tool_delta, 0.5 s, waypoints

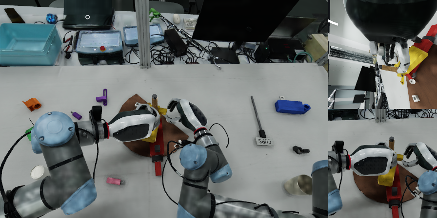R 59 731 412, -89 39 22, 23 -3 97, 33, tips -29 112 190, -30 159 191, -52 159 185, -19 106 114, -62 116 85. L -46 648 354, 5 87 50, -100 2 7, 66, tips -66 -91 182, -64 -175 186, -84 -159 173, -37 -102 119, -79 -117 77. Camera 844, 4 86 50, 100 -5 0

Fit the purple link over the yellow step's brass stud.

R499504462500500500507t500500500i500500500m500500500r500500500 L500500500500500500507i500501500r500500500
